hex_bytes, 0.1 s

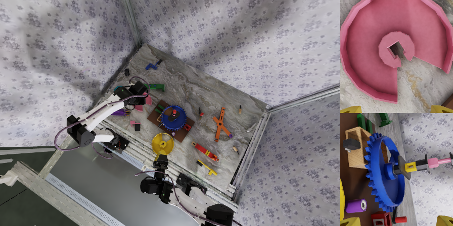R -49 787 -55, 5 21 98, 30 -94 18, 49. L -206 816 272, -2 97 25, 100 0 9, 44. Camera 942, 0 97 23, 100 0 0

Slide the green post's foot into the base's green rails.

80080080080080080077D7F77F689A8097FC7EE574
